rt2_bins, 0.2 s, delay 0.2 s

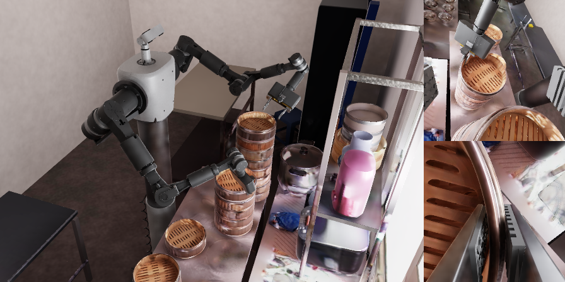R 569 -131 306, 22 26 -94, 76 -65 0, 11. L 606 117 626, -35 -77 -54, -92 18 35, 80. Camera 877 -1473 1540, -29 77 -56, 94 35 0

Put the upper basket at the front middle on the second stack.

0 127 128 137 128 128 128 128 128 128 128 128 128 128 0
